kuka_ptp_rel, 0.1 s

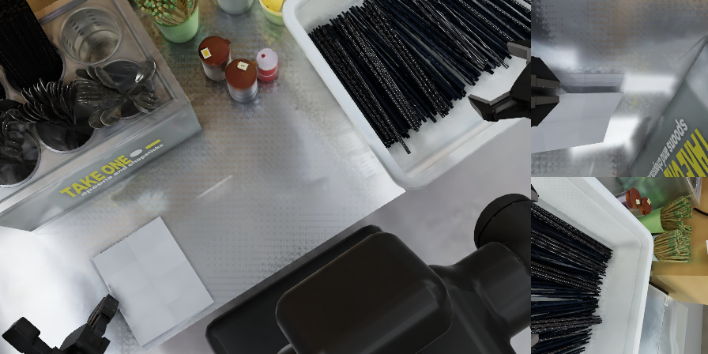R joints 36 -8 -54 -140 -4 44 68, 254 -430 233, 75 31 -58, 37 -93 -2, 107. L joints 42 49 18 -105 74 41 -22, 260 340 39, 47 -59 -65, -3 -75 66, 9. Camera 150 60 1302, 13 -8 -99, -52 -86 0

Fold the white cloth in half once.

L: PTP_REL {A1 -0.59, A2 0.04, A3 -0.57, A4 0.77, A5 -0.08, A6 -0.03, A7 -0.52}
L: GRIP(0.0)
